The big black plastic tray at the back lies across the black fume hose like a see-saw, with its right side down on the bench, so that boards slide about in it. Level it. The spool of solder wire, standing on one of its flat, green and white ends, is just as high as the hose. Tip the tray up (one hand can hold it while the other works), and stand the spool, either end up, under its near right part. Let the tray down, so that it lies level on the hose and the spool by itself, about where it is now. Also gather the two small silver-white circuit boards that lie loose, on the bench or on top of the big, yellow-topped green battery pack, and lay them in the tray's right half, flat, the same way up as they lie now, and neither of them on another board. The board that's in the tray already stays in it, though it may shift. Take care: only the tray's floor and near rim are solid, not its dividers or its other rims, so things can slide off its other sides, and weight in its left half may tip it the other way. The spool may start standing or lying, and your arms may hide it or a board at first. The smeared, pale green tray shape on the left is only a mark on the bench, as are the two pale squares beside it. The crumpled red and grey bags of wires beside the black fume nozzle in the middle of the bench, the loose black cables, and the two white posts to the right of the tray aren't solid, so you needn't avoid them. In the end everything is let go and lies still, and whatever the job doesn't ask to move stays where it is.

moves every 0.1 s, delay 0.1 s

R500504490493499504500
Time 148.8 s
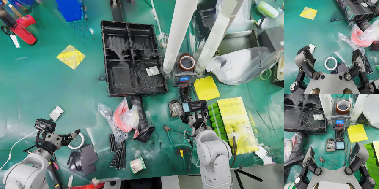C575 R557692286486558580599504515121e576686164 L415688264524559577596499472120e420674143

R500508479487499509500
R503505478486499510500
R503506478485499510500
R502505478485499509500e522494506
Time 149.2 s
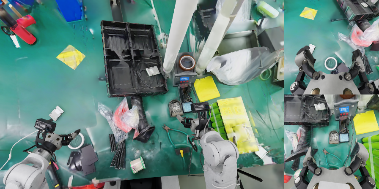C575 R557696277474571565597521515121e578685165 L415688264524559577596499472120e420674143

R502505477485499509500e530492504
R502505476484498507500
R500503476484497506500
R497500476485496506500e560469506
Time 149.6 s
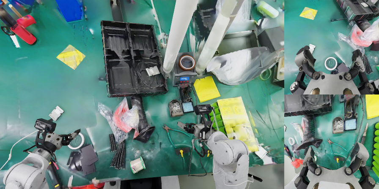C575 R555697266462580546592537511121e590680168 L415688264524559577596499472120e420674143

R497500474484495504500
R496499473483495503500
R493496474483495503500e543463515
R492495473483494503500e538461517
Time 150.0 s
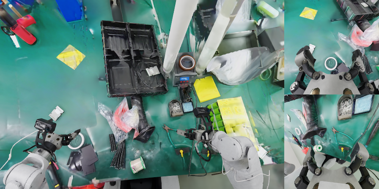C575 R552696254453586522588547507121e608668172 L415688264524559577596499472120e420674143

R493495474483493503500
R492495474483494503500
R491494474484494503500
R490496475484495503500
